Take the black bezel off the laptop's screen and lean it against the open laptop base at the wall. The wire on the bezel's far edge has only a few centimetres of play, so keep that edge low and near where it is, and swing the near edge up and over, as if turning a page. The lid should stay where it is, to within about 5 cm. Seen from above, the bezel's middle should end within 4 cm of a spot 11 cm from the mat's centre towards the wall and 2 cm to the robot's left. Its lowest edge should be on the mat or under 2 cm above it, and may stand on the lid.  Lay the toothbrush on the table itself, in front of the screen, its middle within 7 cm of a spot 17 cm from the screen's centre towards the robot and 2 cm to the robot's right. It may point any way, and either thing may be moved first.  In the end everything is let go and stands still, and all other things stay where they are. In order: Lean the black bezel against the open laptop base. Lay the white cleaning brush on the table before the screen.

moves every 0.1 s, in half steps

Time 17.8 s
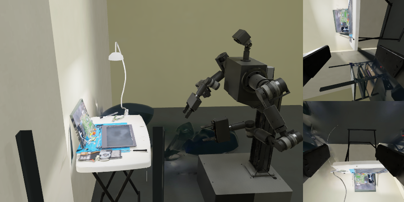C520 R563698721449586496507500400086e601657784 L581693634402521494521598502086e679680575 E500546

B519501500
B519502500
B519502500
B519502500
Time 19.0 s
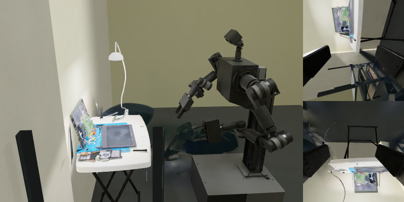C520 R548698719449586496507500400086e587657783 L566693632402521494521598501086e664680574 E500546

B519502500
B519502500
B519501500
B519501500
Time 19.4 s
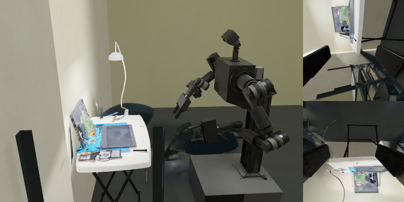C520 R544698719449586496507500400086e582657783 L561693632402521494521598501086e660680573 E500546

B519501500
B519501500
B519501500
B519501500
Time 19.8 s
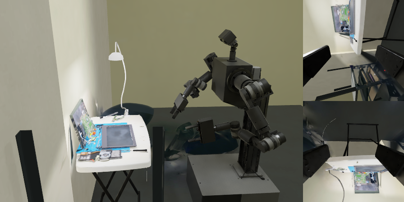C520 R539698718449586496507500400086e577657782 L556693631402521494521598501086e655680573 E500546

B518501500
B518502500
B518502500
B519502500
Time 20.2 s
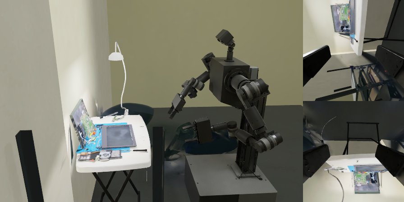C520 R534698718449586496507500400086e572657782 L552693631402521494521598501086e650680572 E500546

B519501500
B519501500
B519501500
B519501500
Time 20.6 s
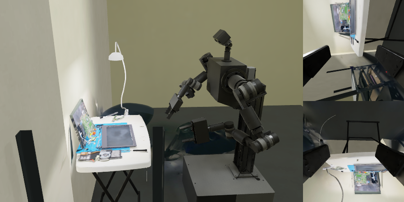C520 R529698717449586496507500400086e567657781 L547693630402521494521598501086e645680572 E500546

B519501500
B519501500
B519501500
B519501500
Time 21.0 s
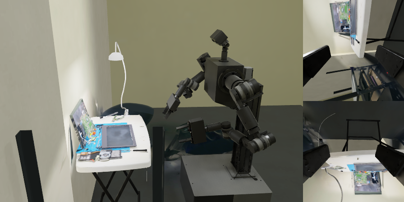C520 R524698717449586496507500400086e562657781 L542693630402521494521598501086e640680572 E500546

B519502500
B519502500
B518502500
B518501500
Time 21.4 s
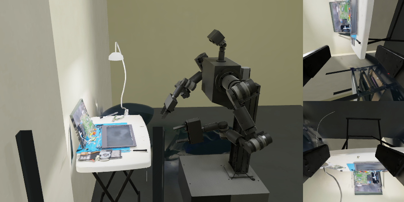C520 R519698716449586496507500400086e558657780 L537693629402521494521598501086e635680571 E500546

B518501500
B519501500
B519501500
B519501500
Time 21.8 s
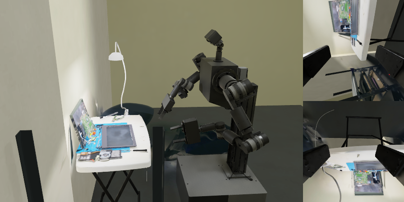C520 R514698716449586496507500400086e553657780 L532693629402521494521598501086e630680571 E500546

B519501500
B519501500
B519502500
B519502500
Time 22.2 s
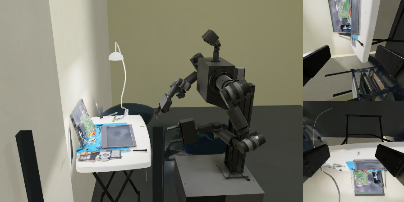C520 R510698716449586496507500400086e548657779 L527693629402521494521598501086e625680570 E500546

B519502500
B519501500
B519501500
B519501500
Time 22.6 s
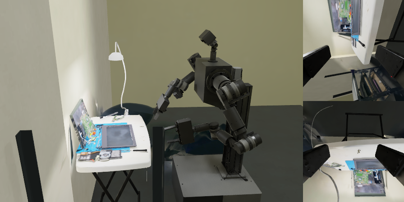C520 R505698715449586496507500400086e543657779 L522693628402521494521598501086e621680570 E500546

B519501500
B518501500
B518501500
B518501500
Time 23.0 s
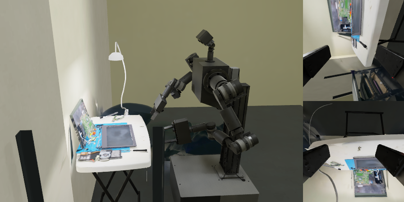C520 R500698715449586496507500400086e538657779 L517693628402521494521598501086e616680569 E500546

B519502500
B519502500
B519502500
B519501500
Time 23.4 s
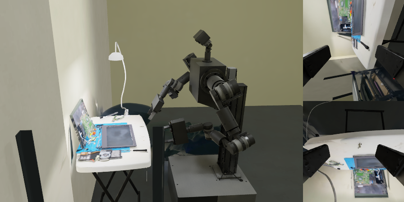C520 R495698714449586496507500400086e533657778 L513693627402521494521598501086e611680569 E500546

B519501500
B519501500
B519501500
B519501500
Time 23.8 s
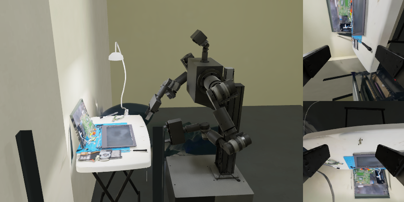C520 R490698714449586496507500400086e528657778 L508693627402521494521598501086e606680568 E500546

B519501500
B519501500
B519502500
B518502500
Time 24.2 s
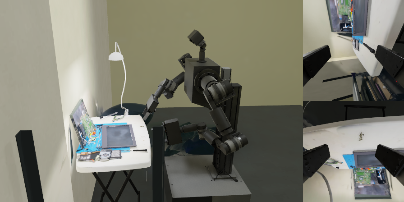C520 R485698713449586496507500400086e524657777 L503693626402521494521598501086e601680568 E500546

B518502500
B518501500
B519501500
B519501500
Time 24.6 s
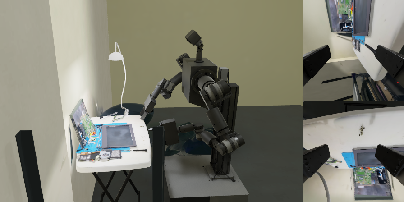C520 R480698713449586496507500400086e519657777 L498693626402521494521598501086e596680567 E500546

B519501500
B519501500
B519501500
B519501500
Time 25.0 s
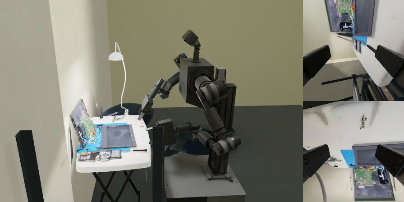C520 R475698712449586496507500400086e514657776 L493693625402521494521598501086e591680567 E500546

B519502500
B519502500
B519502500
B519501500
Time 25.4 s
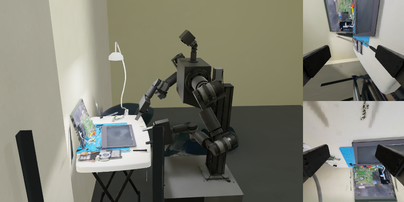C520 R471698712449586496507500400086e509657776 L488693625402521494521598501086e587680566 E500546

B519501500
B518501500
B518501500
B518501500
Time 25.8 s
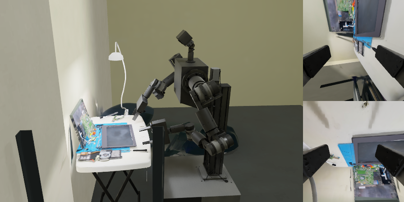C520 R466698711449586496507500400086e504657775 L483693624402521494521598501086e582680566 E500546

B519501500
B519501500
B519502500
B514501500
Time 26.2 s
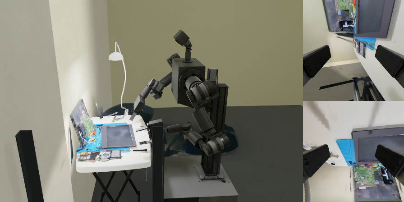C520 R461698711449586496507500400086e500657775 L478693624402521494521598501086e577680566 E500546

B509501500
hold
hold
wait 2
R494504498500500500495 L497500512
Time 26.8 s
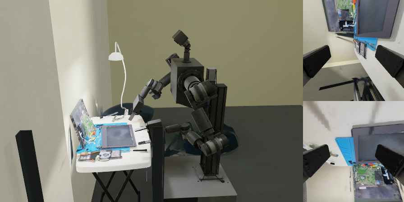C520 R459698710449586496507500400085e498657775 L477693624402521494521598501086e576680567 E500546

R490510497500498502495 L497500524498498500500
R490510497498496504490 L496498528e537518552
R490510497498496504490 L496498528e543516553
R490510497500498504490 L498500526
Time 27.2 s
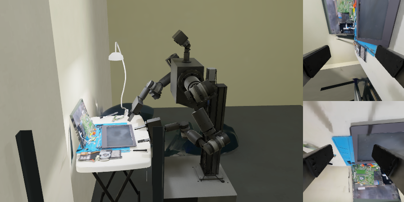C520 R457700710447585494510499400070e498658777 L476692630402520493520598501086e582684576 E500546

R490510497500498504491 L496498526502498500500
R492510498500498504500 L497498524e533510554
R492508498500498504490 L497498524500498500500e542506561
R492508496500496504495 L498502526
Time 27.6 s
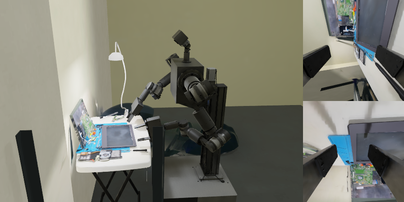C520 R456702709444583492512499401057e498659778 L475693636403521492521598502086e587686586 E500546

R492510498500496504490 L496500528500498500500
R492510498500498504495 L496498528e526502560
R492510498500498502490 L496498528500498500500e538498564
R492510498500498502490 L498500526
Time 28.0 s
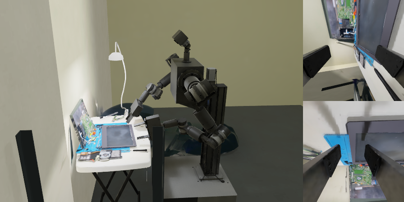C520 R454705708443581491514499401042e499660779 L474693642403520491520598502086e591686597 E500546

R492508500 L497498524500496500500
R494508500500498502494 L497498524e519494551
R496508498500498502495 L496498526e525490554
R496508498 L498502526
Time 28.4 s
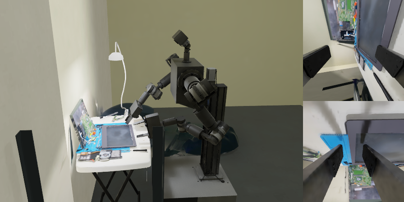C520 R453707708442581490515499401035e499660780 L473692647403520489520598502086e593686606 E500546

R496508500500498502500 L496500526500498500500
R496508500 L496498526
R496508500 L497498524500498500500e508492541
R498506498500500502500 L497498522e510490541
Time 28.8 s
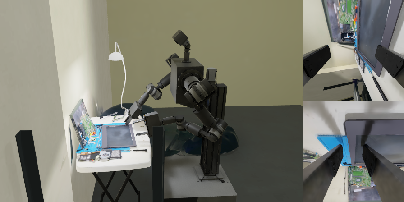C520 R452709708441580490516499401035e499661781 L473692653403520488520598502086e593685613 E500546

L499500514
R500502500e494492504 L499498512500498500500
R500504500e494492504 L499498516
R498504500 L497498516
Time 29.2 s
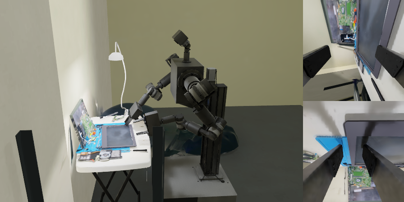C520 R452710707440580490516499401035e499660781 L473693656403520487520598501086e593685617 E500546

L497498514
R500502500 L497498512500498500500
R500502502 L499498512
R500502502 L499498512
